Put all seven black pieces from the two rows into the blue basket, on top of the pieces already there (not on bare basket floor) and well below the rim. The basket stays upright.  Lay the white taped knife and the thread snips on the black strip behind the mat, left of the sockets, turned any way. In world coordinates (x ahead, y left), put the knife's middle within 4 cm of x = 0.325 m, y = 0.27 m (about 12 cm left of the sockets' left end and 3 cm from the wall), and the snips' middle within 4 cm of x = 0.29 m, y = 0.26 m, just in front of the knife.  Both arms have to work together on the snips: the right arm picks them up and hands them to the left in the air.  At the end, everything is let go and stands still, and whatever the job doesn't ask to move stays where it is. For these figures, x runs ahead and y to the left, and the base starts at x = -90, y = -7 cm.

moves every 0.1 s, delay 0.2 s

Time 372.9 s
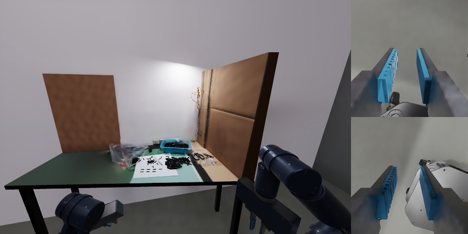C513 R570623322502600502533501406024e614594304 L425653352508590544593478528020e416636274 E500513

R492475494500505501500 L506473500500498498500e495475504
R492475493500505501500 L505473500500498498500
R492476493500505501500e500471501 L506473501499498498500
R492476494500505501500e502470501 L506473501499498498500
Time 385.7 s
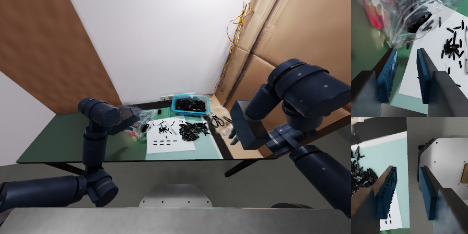C551 R563614305501600500498500400024e610586302 L441644341513593534586472544020e424625272 E500551

L500498501 B519506500
L500498501 B519506500
L500498502 B519507501
L500498502 B519507501
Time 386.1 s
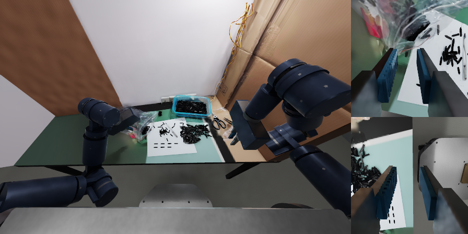C551 R559614306501600500498500400024e606586302 L437644342513593534586472543020e420625274 E500551

L500498501 B519507501
B520507500
L500499502 B520506501
L500499502 B520506501
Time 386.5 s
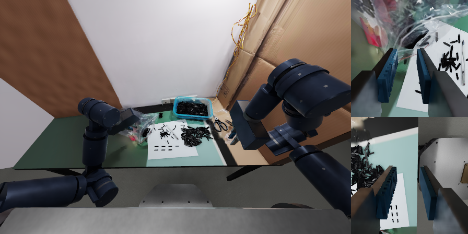C552 R560612305501600500498500400024e607583301 L438641341513593534586472543020e421622272 E500551

L500498501 B520506501
L500498501 B519507501
L500498502 B519507500
L500498502 B519507500
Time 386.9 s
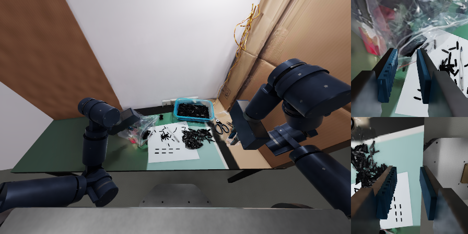C551 R560610306501600500499500400024e607582303 L438640341512593534585472544020e421621272 E500551

L499498501 B519507501
B519506501
B519506501
L500499502 B520506501
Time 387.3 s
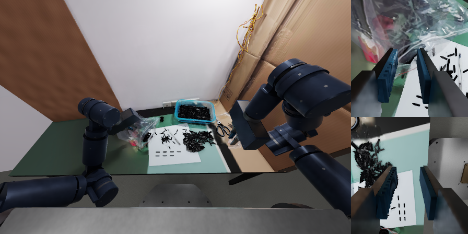C552 R556611307501600500499500400024e603583303 L433641342513593534586472544020e416622273 E500551

L500499502 B520507500
B520507500
B520507501
B519507501
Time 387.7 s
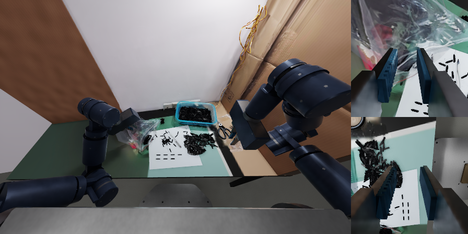C552 R560609305501600500498500400024e607581301 L438639341513593534586472543020e420620272 E500551

B519506501
B519506500
B519506501
B519507501
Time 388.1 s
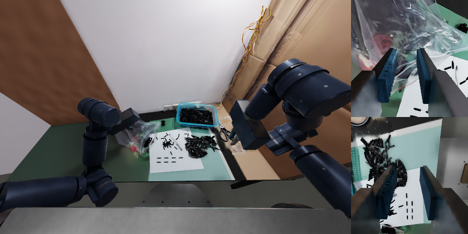C552 R561614306501600500500500400024e608585303 L438643340512593534585472545020e422624271 E500551

B519507501
B520507501
B520507501
B520506500
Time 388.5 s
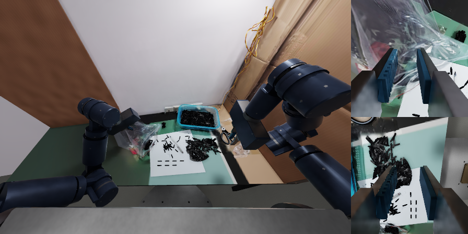C552 R558618308501600500499500400024e605590305 L436648342512593534585472544020e419629273 E500551

B520506501
B519506501
B519507501
B519507501
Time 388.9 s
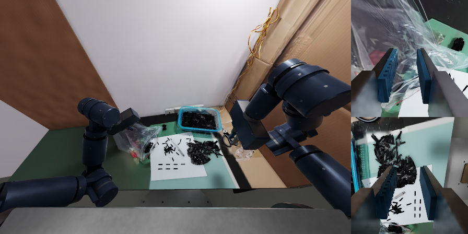C551 R560610308501600500497500400024e607582303 L438639344513593534586472543020e420621276 E500551

B519507501
B520507500
B520506500
B520506501
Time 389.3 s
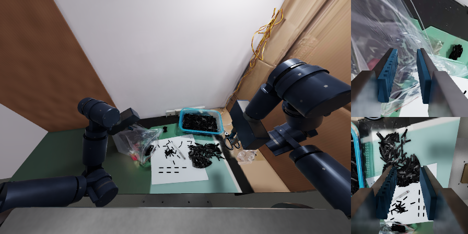C551 R561611310501600500499500400024e608583307 L439641344512593534585472544020e422622276 E500551

B519506501
B519507501
B514505501
B510504500
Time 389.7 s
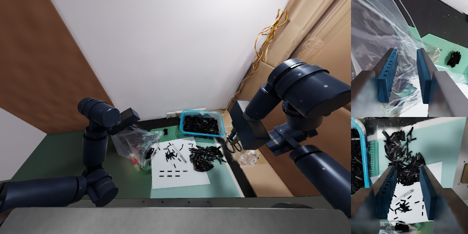C551 R560611308501600500498500400024e607583303 L438641343513593534586472543020e421622275 E500551

B505503500
hold
hold
hold
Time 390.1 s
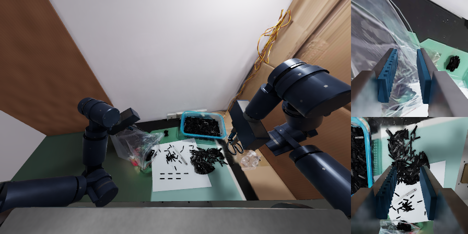C553 R559614303501600500497500400024e606585298 L438643340513593534586472542020e419624272 E500551

hold
L505500500500501499500e501499501
L520502502499502498500e503497503
L539505503497504497500e506494507
L556507500495506497500e509491509
L567510495493507496500e511488511
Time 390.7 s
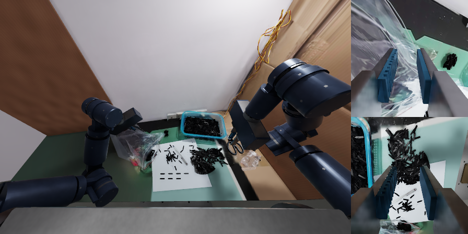C553 R559614303501600500497500400024e606585298 L444644341516593532587471541020e420623273 E500551

L574514488491507496500e513487511
L576518479490505497500e514485511
L572522470488504498500e514485511
L564526463486502499500e514483511
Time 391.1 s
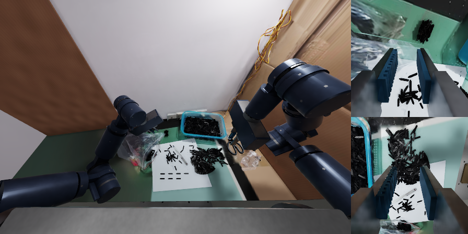C553 R559614303501600500496500400024e606585298 L473650336523595519588471537020e425618277 E500551

L554528460486499501500e515483510
L542528460486496504500e515483509
L531525463487494505500e514483508
L520523468489494505500e511485506
